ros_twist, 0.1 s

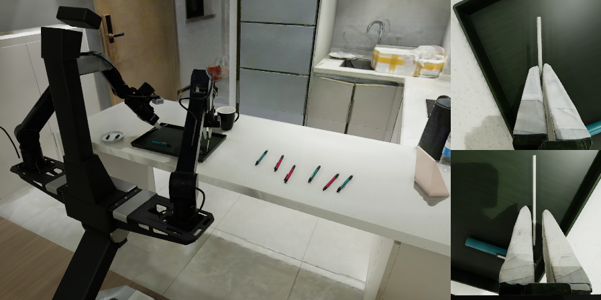R 489 -113 51, 26 13 -96, 45 -89 0, 8. L 470 146 54, 56 -18 -81, -30 -95 1, 3. Camera -577 -764 662, 78 41 -48, 47 -88 0

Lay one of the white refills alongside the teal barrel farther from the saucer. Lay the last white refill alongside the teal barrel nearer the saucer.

right_twist: {linear: {x: -0.031, y: -0.014, z: -0.055}, angular: {x: -0.04, y: 0.08, z: 0.00}}
right_gripper: {position: 0.017}
left_twist: {linear: {x: 0.000, y: 0.000, z: 0.000}, angular: {x: 0.00, y: 0.00, z: 0.00}}
left_gripper: {position: 0.002}
